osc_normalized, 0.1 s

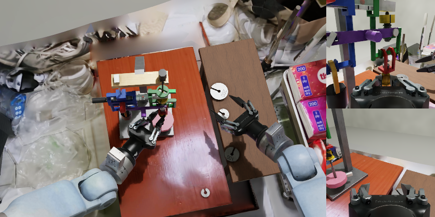R 484 -220 102, 76 49 -44, 54 -84 0, 70. L 473 -41 138, 70 -66 -26, -68 -73 1, 18. Camera 108 6 1352, 30 -4 -95, -13 -99 0

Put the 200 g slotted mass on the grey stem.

[0.014, -0.042, -0.050, -0.007, 0.016, -0.019, -0.37, 0.000, 0.000, 0.000, 0.000, 0.000, 0.000, 1.00]
